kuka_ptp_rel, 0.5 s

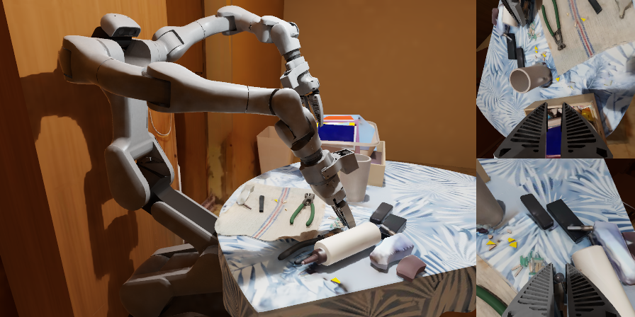R joints -5 -21 -86 -49 71 -52 10, 751 -79 33, 43 27 -86, 57 -82 3, 22. L joints -47 57 131 -112 -17 27 -57, 606 241 232, 41 -4 -91, -86 33 -39, 26. Camera 729 -915 510, -32 88 -34, 94 34 0

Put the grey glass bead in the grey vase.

R: PTP_REL {A1 -0.40, A2 0.10, A3 -0.06, A4 0.13, A5 -0.05, A6 0.41, A7 -0.14}
R: GRIP(21.9)
L: GRIP(26.4)
